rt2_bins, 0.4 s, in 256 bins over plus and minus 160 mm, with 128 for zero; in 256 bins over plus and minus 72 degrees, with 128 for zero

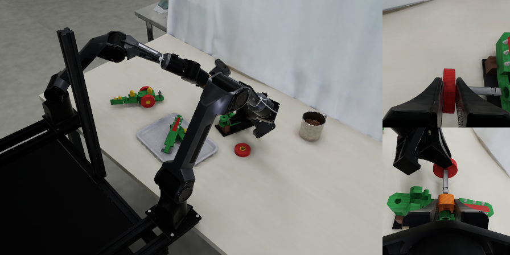R 456 -172 72, 36 69 -63, 93 -30 20, 23. L 484 -72 80, 68 -20 -71, -29 -96 -1, 14. Camera -424 -796 967, 52 52 -68, 71 -70 0

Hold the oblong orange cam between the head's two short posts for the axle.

0 128 128 121 129 131 128 255 127 126 123 129 129 127 255
